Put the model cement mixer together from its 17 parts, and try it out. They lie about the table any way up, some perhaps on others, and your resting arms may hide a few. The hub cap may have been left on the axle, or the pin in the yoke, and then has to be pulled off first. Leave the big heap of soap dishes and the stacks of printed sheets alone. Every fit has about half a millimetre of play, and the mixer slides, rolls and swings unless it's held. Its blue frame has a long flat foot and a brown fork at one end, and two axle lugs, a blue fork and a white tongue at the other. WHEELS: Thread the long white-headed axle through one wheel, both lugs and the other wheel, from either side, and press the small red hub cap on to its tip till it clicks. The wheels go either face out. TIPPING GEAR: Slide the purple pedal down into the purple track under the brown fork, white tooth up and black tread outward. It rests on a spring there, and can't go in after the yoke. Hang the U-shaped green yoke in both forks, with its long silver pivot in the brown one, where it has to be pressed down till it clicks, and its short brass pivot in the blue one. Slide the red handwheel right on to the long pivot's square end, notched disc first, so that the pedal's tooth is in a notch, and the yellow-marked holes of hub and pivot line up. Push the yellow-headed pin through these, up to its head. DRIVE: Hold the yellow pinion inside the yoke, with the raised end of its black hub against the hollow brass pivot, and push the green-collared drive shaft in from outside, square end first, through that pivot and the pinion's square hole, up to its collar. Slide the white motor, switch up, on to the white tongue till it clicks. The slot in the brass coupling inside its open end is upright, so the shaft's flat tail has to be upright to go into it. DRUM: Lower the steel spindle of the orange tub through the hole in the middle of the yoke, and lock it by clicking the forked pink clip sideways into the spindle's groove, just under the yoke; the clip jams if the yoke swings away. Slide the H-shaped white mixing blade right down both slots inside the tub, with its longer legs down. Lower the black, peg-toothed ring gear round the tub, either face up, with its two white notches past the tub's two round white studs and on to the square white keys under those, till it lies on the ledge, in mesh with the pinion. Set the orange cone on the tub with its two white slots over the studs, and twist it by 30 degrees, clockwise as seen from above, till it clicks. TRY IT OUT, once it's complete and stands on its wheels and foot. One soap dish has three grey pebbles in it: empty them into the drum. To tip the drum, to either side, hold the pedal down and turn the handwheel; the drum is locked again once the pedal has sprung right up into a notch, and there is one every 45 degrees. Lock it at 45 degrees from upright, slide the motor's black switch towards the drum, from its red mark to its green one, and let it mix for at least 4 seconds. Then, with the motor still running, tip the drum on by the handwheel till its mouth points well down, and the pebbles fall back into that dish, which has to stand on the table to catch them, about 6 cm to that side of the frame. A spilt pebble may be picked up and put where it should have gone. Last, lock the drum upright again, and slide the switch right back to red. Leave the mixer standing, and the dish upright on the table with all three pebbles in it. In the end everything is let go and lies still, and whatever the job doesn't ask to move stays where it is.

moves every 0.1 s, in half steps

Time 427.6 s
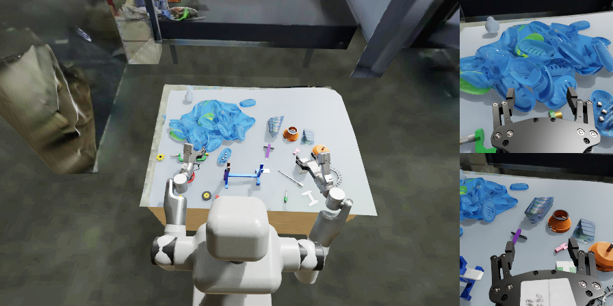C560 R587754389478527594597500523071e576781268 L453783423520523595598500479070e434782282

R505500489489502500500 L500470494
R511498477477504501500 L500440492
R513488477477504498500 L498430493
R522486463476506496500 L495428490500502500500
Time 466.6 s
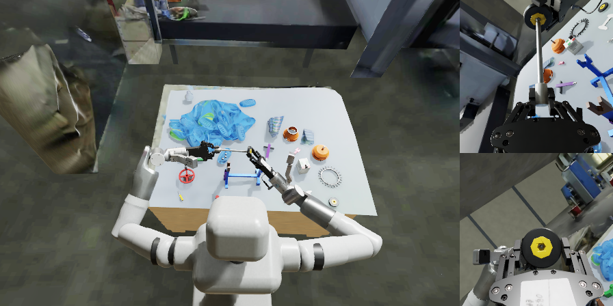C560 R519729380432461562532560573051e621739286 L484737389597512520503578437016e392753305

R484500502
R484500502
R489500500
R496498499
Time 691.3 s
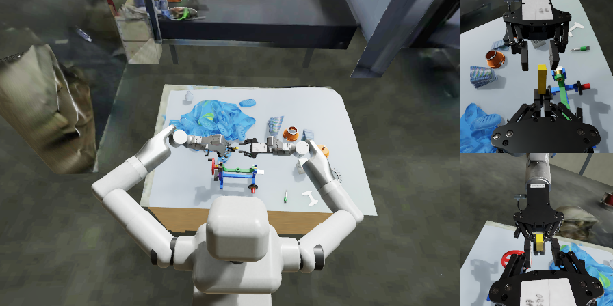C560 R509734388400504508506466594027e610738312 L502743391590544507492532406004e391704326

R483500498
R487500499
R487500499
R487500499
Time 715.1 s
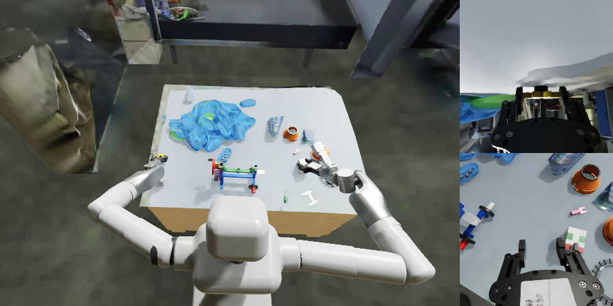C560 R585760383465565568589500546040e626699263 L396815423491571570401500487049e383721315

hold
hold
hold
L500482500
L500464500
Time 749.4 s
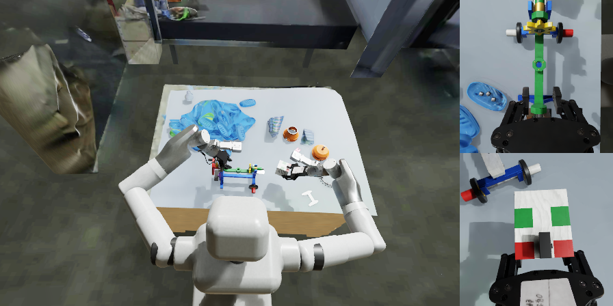C560 R570793386435570529541500591048e622736288 L499771387551586501496503400032e404724336

R463484495500476500490 L561536500497506503500
R476488499501486501490 L540522499
R480490501501486501490 L525524499e517492511
R479492496500482500490 L523528502e513494510
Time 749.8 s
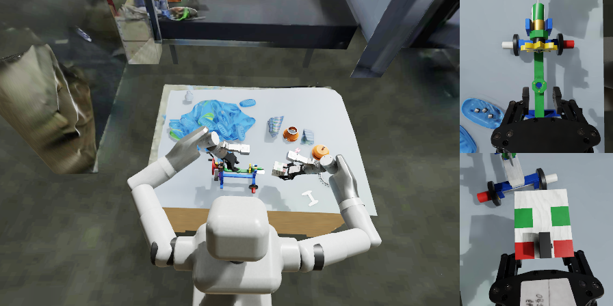C560 R565791385432570520529501596048e620737293 L506777387551586499494502400032e411725340

R476492499501484501490 L520530502
R480492501501488501490 L518522501
R484494499500490500490e500486517 L516518498
R486494500500488500490e499482521 L508510500
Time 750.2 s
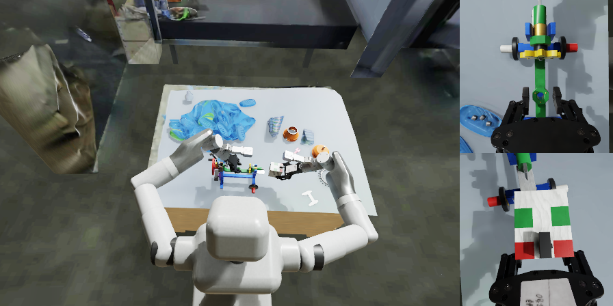C560 R561790384430570514520501598048e618737297 L510781387550586499494502400032e413726341

R490496502501486499490 L503504500
R487496502503486500490
R484496502501488501490
R486496500500488500490 Le500488503
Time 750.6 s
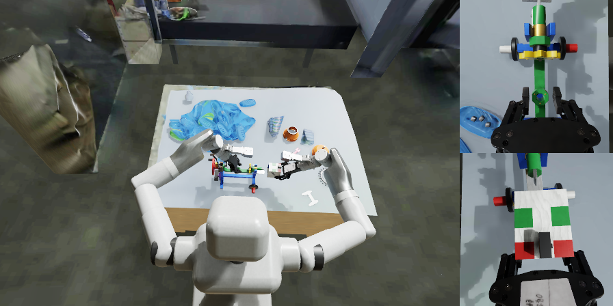C560 R558790384429570507511500599048e617736300 L510782387551586498493502400032e413726341

R489496500500490500490e496482521 Le500486503
R493496502500494500490e502480513 L497498503
R504498504 L499496504
R503498503 L500496503
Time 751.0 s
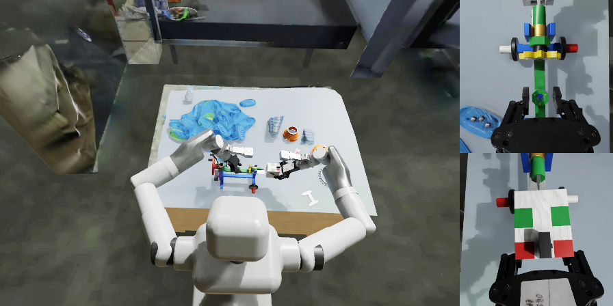C560 R557790384429570505507501600048e617735303 L510782387550586499493502400032e413725341

R501498501
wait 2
L508514500
L517526500
L515526495
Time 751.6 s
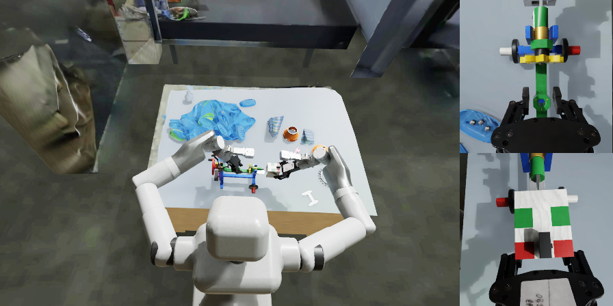C560 R557789384429570505507500600048e617734303 L512784387551586499494503400032e414726342

L513522498
L510520501
L510520498
L510516498
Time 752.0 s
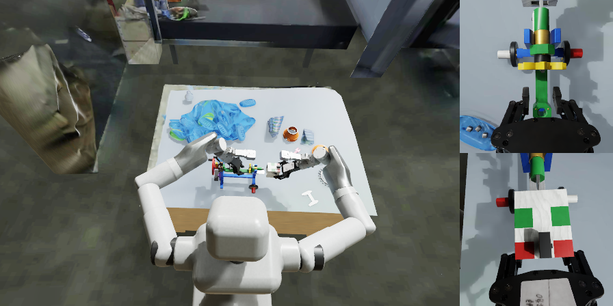C560 R557789384429570505507500600048e617734303 L514788387551586499494503400032e416728342

L510516498
L508514500
L506514500
L506510500499500501495
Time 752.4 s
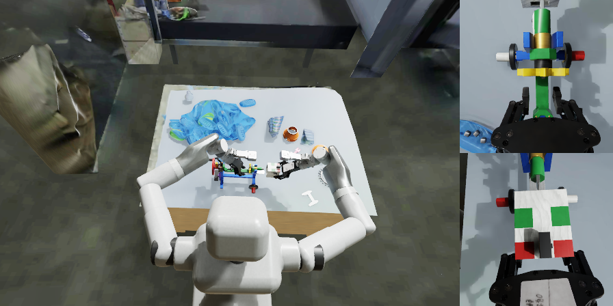C560 R557789384429570505507500600048e617734303 L515790387551586499494503400032e417729342

L504508498499500501495
L501504499500500500495
L500502500500500500495
L500502500500500500495
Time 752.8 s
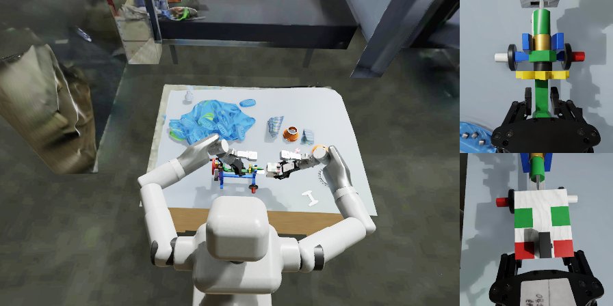C560 R557789384429570505507500600048e617734303 L515791387550586499494502400025e418729342

L500502500500500500495
L500500500500500500495
L500500500500500500495
L500500500500500500495
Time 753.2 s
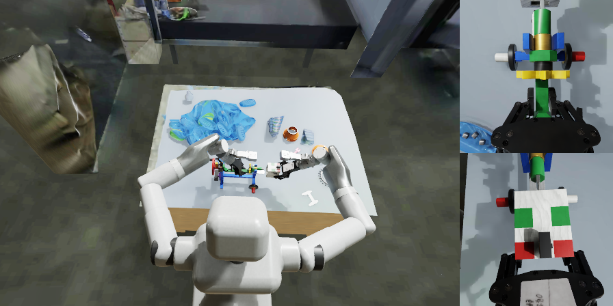C560 R557789384429570505507500600048e617734303 L515791387550586499494502400018e418729342

L500500500500500500495
L500500500500500500495
L500500500500500500495
L500500500500500500495
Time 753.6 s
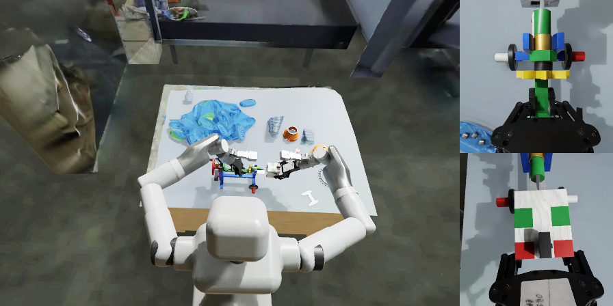C560 R557789384429570505507500600048e617734303 L515791387550586499494502400016e418729342

L500500500500500500495
L500500500500500500508
hold
hold
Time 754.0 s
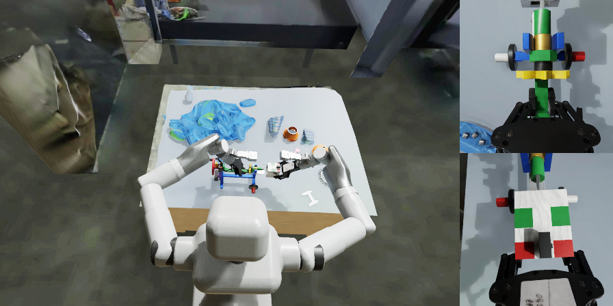C560 R557789384429570505507500600048e617734303 L515791387550586499494502400016e418729342

hold
R496500499
R493500499503500500490
R490500499
R489500498
R489500500e504482504
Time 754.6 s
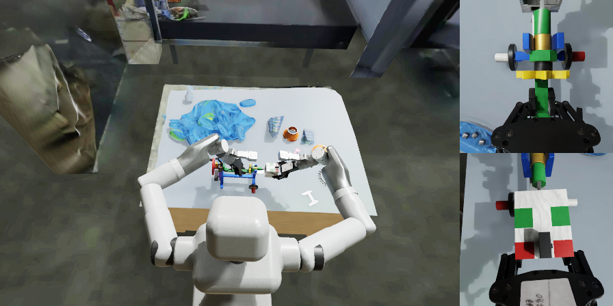C560 R555789384428570506507499600048e617734303 L515791387550586499494502400016e418730342

R487500499e506480505
R492500500
R490498502
R489500500
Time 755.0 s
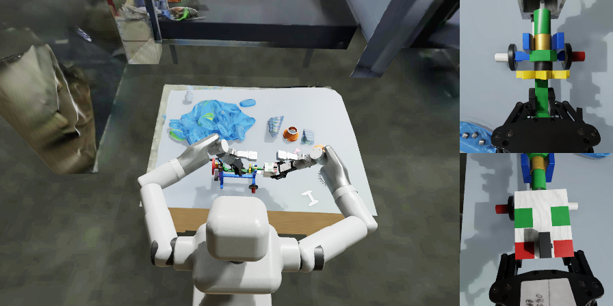C560 R553789384429570506507499600048e617732304 L515791387550586499494502400016e418730342

R486500500
R492500500
R494500500e503488503
Re503488503
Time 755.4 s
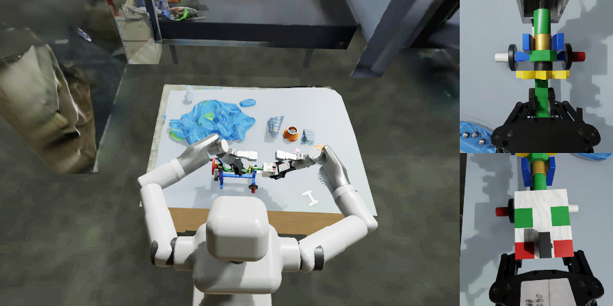C560 R552789385429570505507499600048e617731304 L515791387550587499494502400016e418730342

hold
hold
hold
R490500499
R482500499
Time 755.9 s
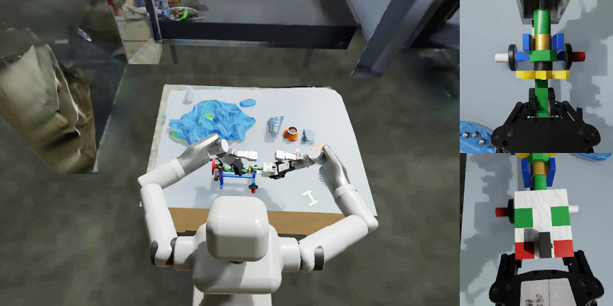C560 R551789385429570506507499600048e617731305 L515791387550587499494502400016e418730342

R476500499
R476500499
R477500501
R480500501
